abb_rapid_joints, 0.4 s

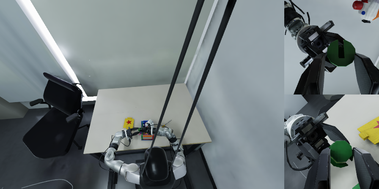R joints -54 -24 17 -3 87 57 -6, 313 65 184, 34 90 -28, 73 -44 -52, 23. L joints -58 71 -68 16 91 15 66, 312 89 175, 18 -98 3, 97 18 -13, 31. Camera -77 75 1094, 65 -4 -76, -9 -100 -2
T_ROB_R: MoveAbsJ [-54.0,-24.4,16.8,-3.3,86.7,57.5,-6.4], vmax, fine, tool0;
T_ROB_R: g_MoveTo 22.5;
T_ROB_L: MoveAbsJ [-58.3,70.9,-68.0,15.9,91.1,14.7,66.0], vmax, fine, tool0;
T_ROB_L: g_MoveTo 30.9;

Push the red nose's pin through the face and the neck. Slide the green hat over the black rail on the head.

T_ROB_R: MoveAbsJ [-53.8,-24.2,16.8,-3.4,86.8,57.4,-6.5], vmax, fine, tool0;
T_ROB_R: g_MoveTo 17.0;
T_ROB_L: MoveAbsJ [-58.1,71.2,-67.9,16.6,90.8,14.8,67.2], vmax, fine, tool0;
T_ROB_L: g_MoveTo 45.9;
